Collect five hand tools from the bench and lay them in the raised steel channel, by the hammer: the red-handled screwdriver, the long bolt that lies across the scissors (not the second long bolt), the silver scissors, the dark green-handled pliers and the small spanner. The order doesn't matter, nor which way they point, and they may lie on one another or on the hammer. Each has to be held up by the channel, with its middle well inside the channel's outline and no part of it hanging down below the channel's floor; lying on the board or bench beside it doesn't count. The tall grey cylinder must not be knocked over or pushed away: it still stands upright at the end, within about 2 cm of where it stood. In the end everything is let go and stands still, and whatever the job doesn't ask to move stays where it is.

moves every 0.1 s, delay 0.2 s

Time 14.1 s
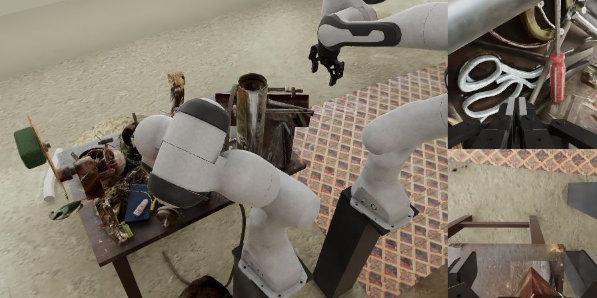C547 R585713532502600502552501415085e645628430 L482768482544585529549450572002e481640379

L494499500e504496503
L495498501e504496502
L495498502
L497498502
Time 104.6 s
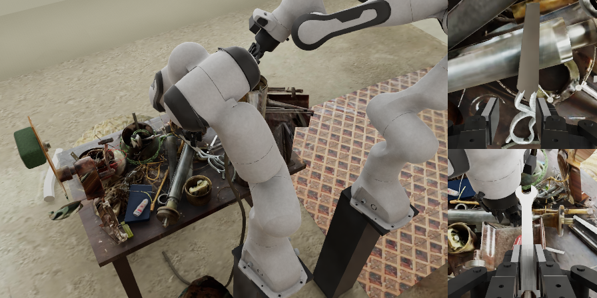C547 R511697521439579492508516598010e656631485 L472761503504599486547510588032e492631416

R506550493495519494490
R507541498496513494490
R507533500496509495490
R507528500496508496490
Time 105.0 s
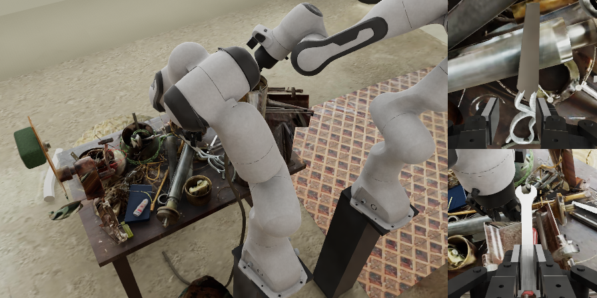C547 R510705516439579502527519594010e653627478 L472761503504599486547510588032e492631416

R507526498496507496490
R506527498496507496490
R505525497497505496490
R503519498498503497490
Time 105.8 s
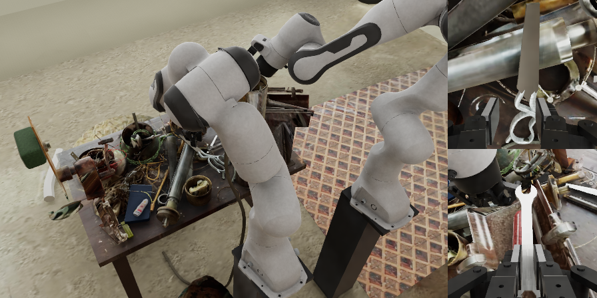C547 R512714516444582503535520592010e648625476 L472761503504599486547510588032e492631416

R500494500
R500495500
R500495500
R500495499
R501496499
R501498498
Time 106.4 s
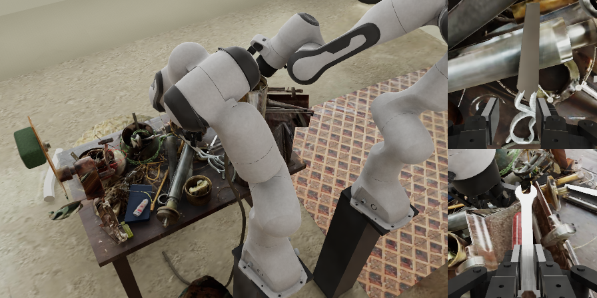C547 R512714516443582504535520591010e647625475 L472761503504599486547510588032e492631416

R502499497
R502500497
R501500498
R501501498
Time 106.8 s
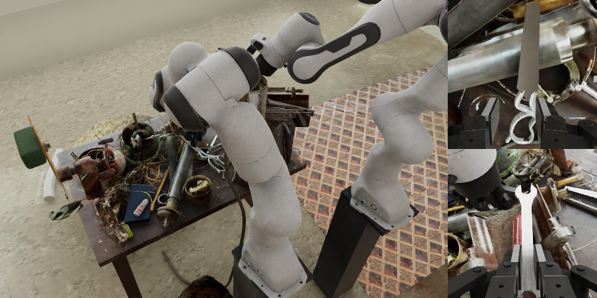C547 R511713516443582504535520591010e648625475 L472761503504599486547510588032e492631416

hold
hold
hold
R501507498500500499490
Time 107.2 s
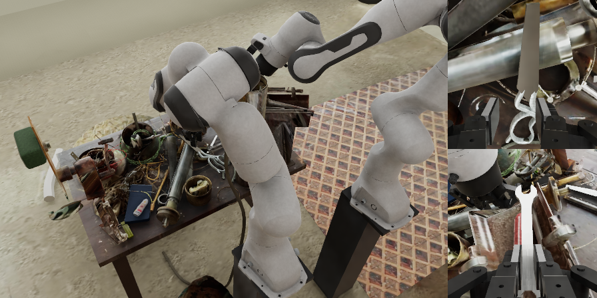C547 R512713516443582503535521591010e648625476 L472761503504599486547510588032e492631416

R501514496500500498490
R501517496
R500519496
R499516499
R498512501
R497510504
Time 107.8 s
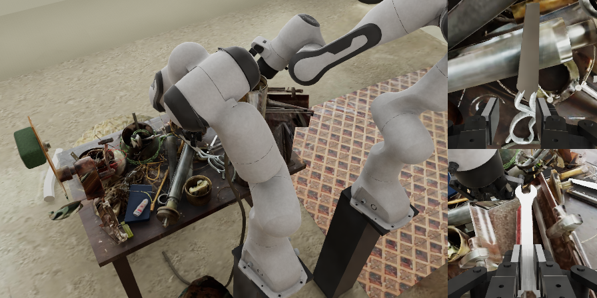C547 R513715514445583502534521592010e648625476 L472761503504599486547510588032e492631416

R496508505
R496508505501501500514
R496508505501501500507
R496508504501501500507
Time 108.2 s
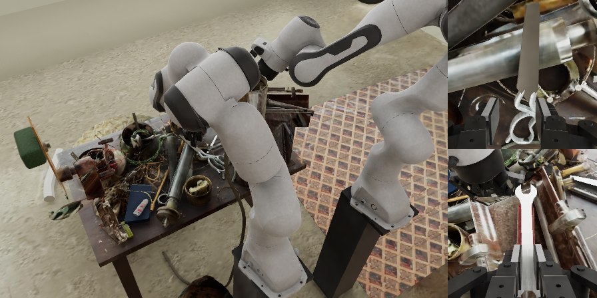C547 R513716513445583501534521592010e648625476 L472761503504599486547510588032e492631416

R497506503
R498504502
hold
hold
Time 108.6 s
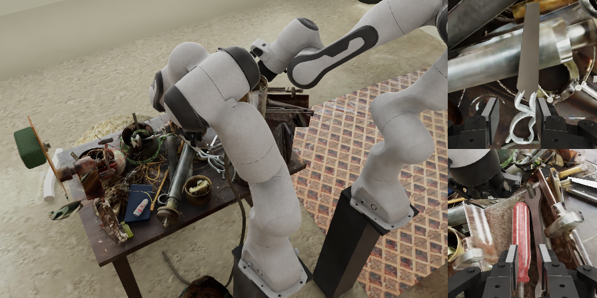C547 R512718514445583503535521591017e646625476 L472761503504599486547510588032e492631416

R500498500
R500497500
R500497500
R500497500
R500497500
R500497500
R501495500
R502492500
R504484499
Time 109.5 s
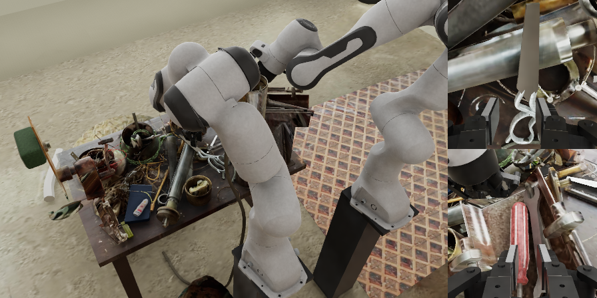C547 R512719515445583503535520591017e645625476 L472761503504599486547510588032e492631416

R506477498
R507479498
R508484498
R508492498
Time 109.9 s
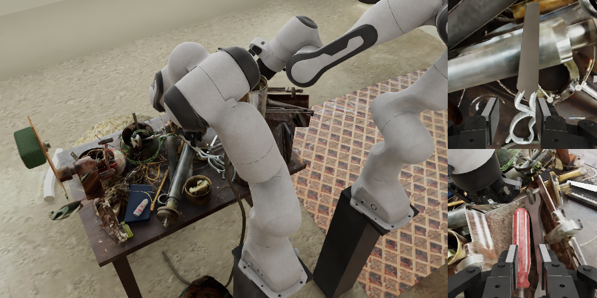C547 R511715515444583503535520592017e646625476 L472761503504599486547510588032e492631416

R508497498
R507499498
R507500498
R506499499
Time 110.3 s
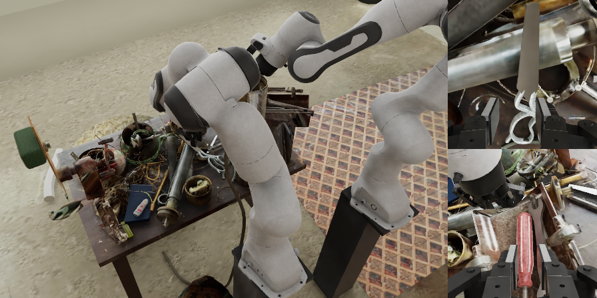C547 R512712515443582502534521592017e649625475 L472761503504599486547510588032e492631416

R505499499
R504499499
R503500498
R502501498
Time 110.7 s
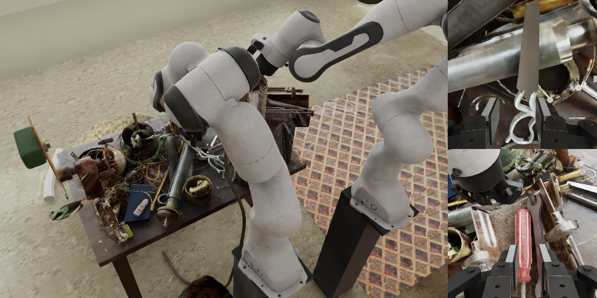C547 R513712515445583502535520592017e649625475 L472761503504599486547510588032e492631416

R501502498
R501502499
hold
hold
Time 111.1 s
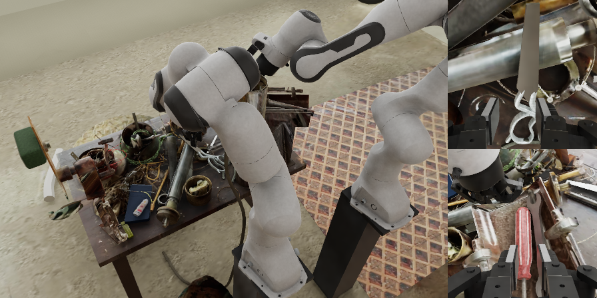C547 R513712514445583503535520591017e650626475 L472761503504599486547510588032e492631416

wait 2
R502488501
R506475502
R515459508498498500500
R524445514495495501500
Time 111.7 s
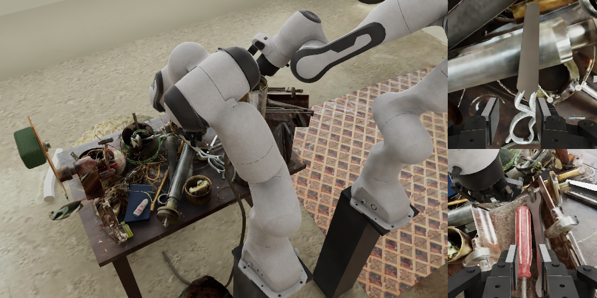C547 R514711514445583503535520591017e652626474 L472761503504599486547510588032e492631416

R536440527490491502500
R545441537488487504500
R552452544485485505500
R554461545483484507500
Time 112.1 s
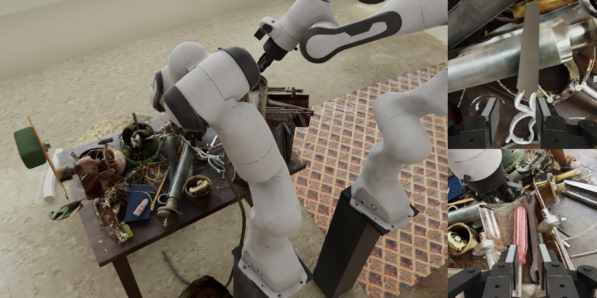C547 R521698519445584497533524591017e662630475 L472761503504599486547510588032e492631416

R552469542481483508540
R549472539481483509540
R547474539482484509540
R547474540482485509540
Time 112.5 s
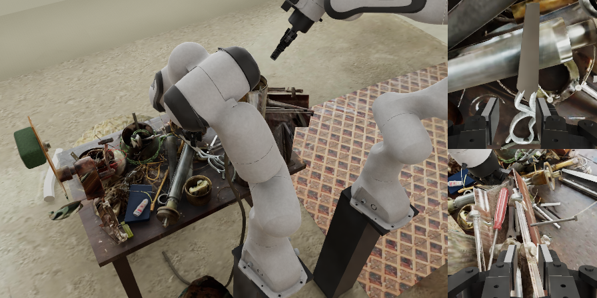C547 R543688535444580479522539590026e676640480 L472761503504599486547510588032e492631416

R549475541483486510540
R550475542484486511528
R552475542485487511516
R553475542485488512500
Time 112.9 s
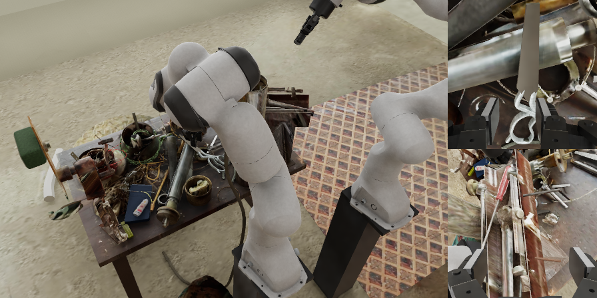C547 R562685548444573460511554584075e681648487 L472761503504599486547510588032e492631416

R550475541486490512500
R547476540487491512500
R536477533490492512500
R526478528492492511500
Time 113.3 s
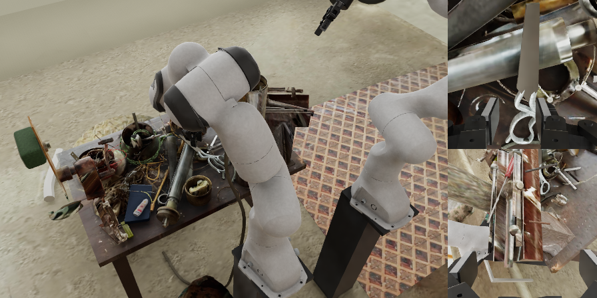C547 R583683560445563446502566575084e682653495 L472761503504599486547510588032e492631416

R510479518495494510500
R498480511497495509500
R491482505499496508500
R489483502500496507500
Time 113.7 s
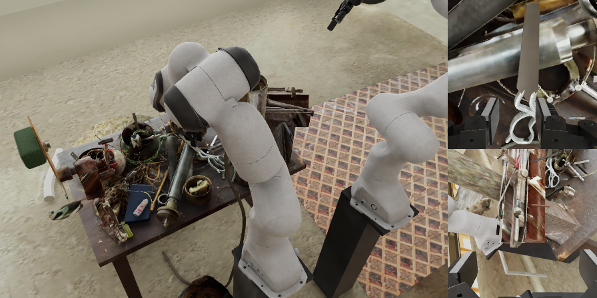C547 R594682567444556439496572569084e682658501 L472761503504599486547510588032e492631416

R490483502500496506500
R491483502500496506500
R493486503500497505500
R495492504500498503500
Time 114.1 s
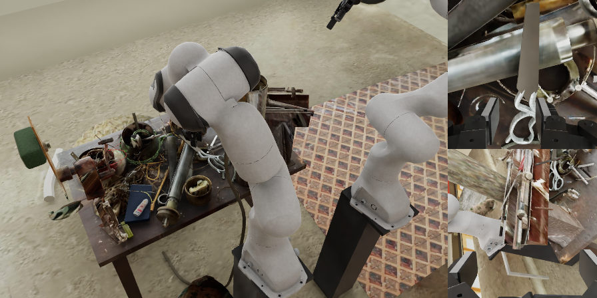C547 R593680567443554438493572569084e682659503 L472761503504599486547510588032e492631416

R498497503
hold
R502501500
R502501499
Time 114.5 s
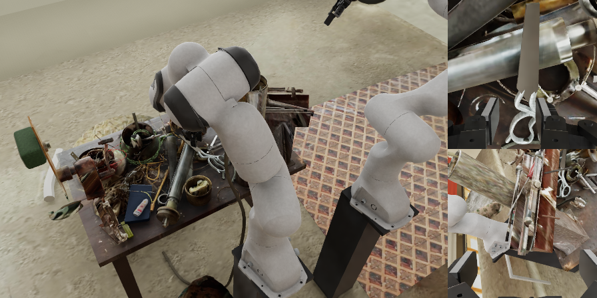C547 R591677568443551436488572568084e680659505 L472761503504599486547510588032e492631416

hold
hold
hold
R501501499
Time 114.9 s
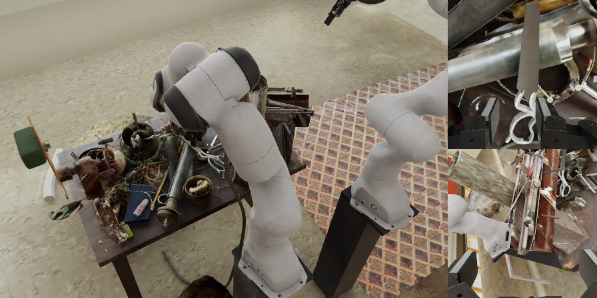C547 R592677568443552436489572568084e679659505 L472761503504599486547510588032e492631416

R501501499
R501501499
R500501499
R500501498
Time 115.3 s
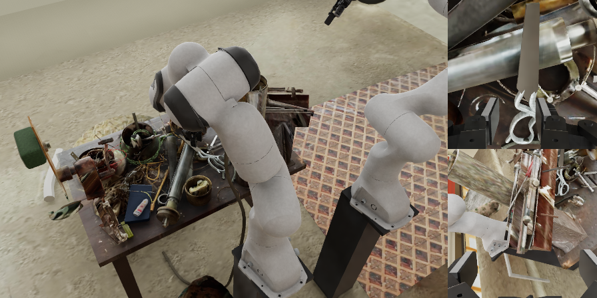C547 R592677568443552437489572569084e679658505 L472761503504599486547510588032e492631416

R499501498
R499501498
R499501498
R499501498 L500503503500498501500
R499501498 L500505506499497501500
L501513508499495503500
L501519510498493504500
L500519511498494504500
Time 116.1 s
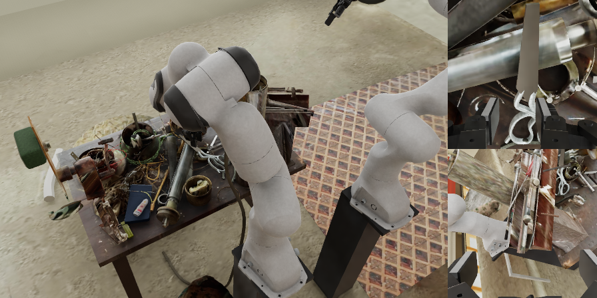C547 R592677568443552436489572569084e679658504 L472762503504599486546510588032e492631417

L499516510499496503500
L498513509
L496512508
L496512507
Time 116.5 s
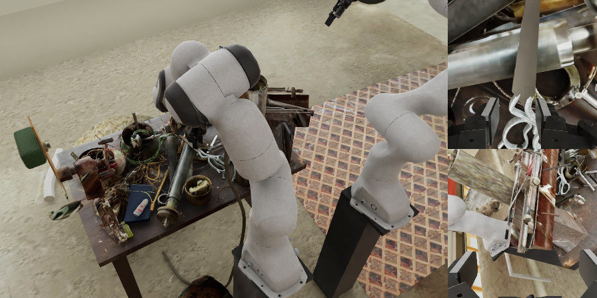C547 R592677568443552436489572568084e679658504 L473765504501599485541513590032e492632420

L497513507
L499514507
L500516507
L501518506
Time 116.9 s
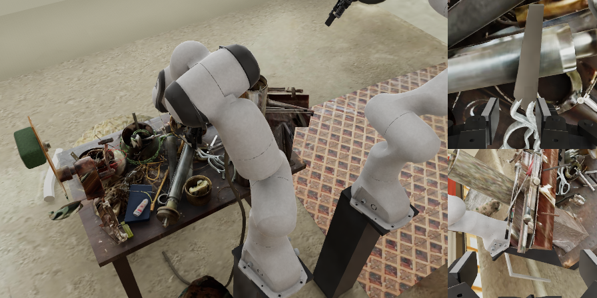C547 R592677568443552436489572568084e679658504 L472765504500599485540514591032e492632420

L502518506
L502518506
L502518506
L502518506
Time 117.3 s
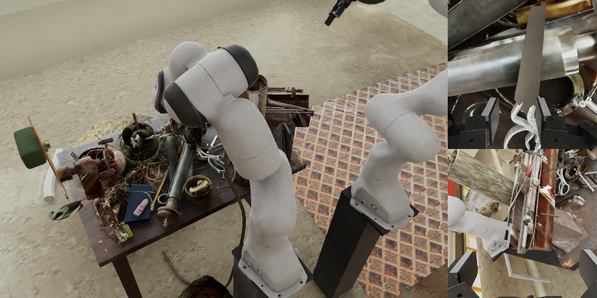C547 R592677568443552437489572569084e679658504 L471767503500599485540514591032e491632421

L502517506
L502517506
L502517506
L502517505
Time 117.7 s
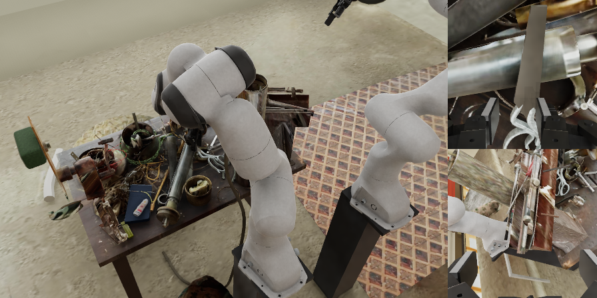C547 R592677568443552437489572569084e679658504 L471768503500599485540514591032e489633421

L502516506
L503515506
L503514506
L502514506
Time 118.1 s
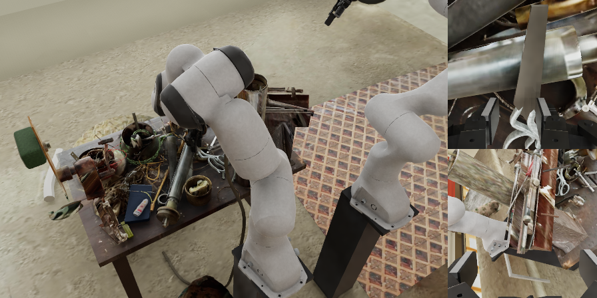C547 R592677568443552437489572569084e679658504 L471769503500599485540514591032e489634421

L502513506
L503512506
L503510505
L502508504
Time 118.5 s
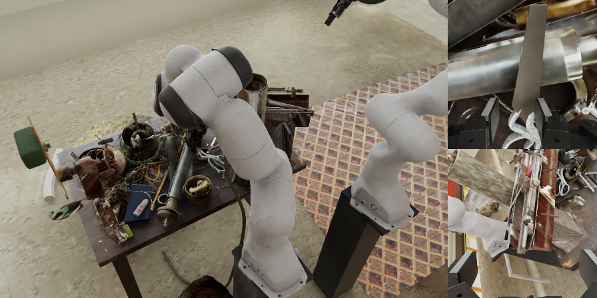C547 R592677568443552436489572569084e679658504 L471770503499599485540514591032e488634422

L500505502
L499502501
hold
L499498500
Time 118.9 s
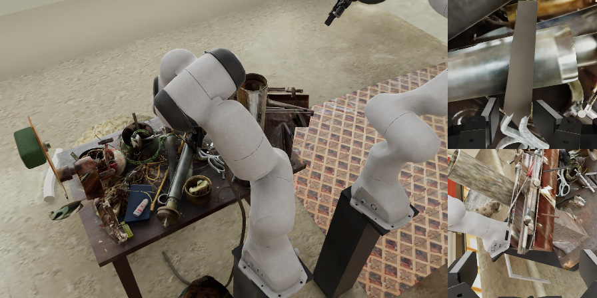C547 R592677568443552436489572569084e680658504 L472773505502599485539513591032e484637422

L499497499
L499497499
L499497499
L499497499
L499497499
L499497499
L499497499
L499497499499501501469
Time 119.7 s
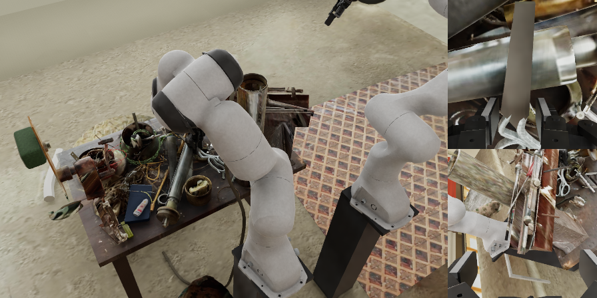C547 R592677568443552436489572569084e680658504 L472773505502599485540513591032e483637422

L499498499499501501469
L499499498500500501470
L500500498500500500477
L500500498500500500477
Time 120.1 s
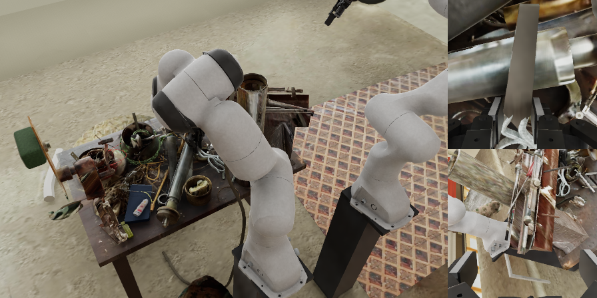C547 R592677568443552436489572569084e680658504 L472773505501599485540513591023e484637422

L500500498500500500477
L500500498
L500500498
L500500498
L500500498
L500500498
L500500498
L500500498
L500500498
L500500498
L500500498
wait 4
